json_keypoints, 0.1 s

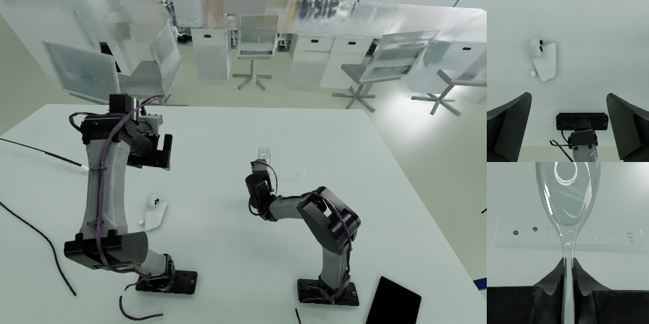R 413 -61 84, 95 -14 -28, -6 -96 29, 5. L 279 321 315, 47 0 -88, -2 -100 -1, 87. Camera -107 28 848, 62 1 -78, 6 -100 3
{"right": {"points": [298.9, -43.6, 117.1, 413.7, -48.5, 80.4, 412.2, -72.7, 87.7]}, "left": {"points": [222.6, 321.2, 421.5, 277.6, 267.7, 314.8, 279.7, 374.7, 315.9]}}

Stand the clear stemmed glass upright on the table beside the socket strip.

{"right": {"points": [277.6, -28.1, 119.7, 396.7, -35.8, 103.9, 394.0, -55.6, 105.6]}, "left": {"points": [222.6, 321.2, 421.5, 277.5, 267.7, 314.9, 279.7, 374.6, 315.9]}}
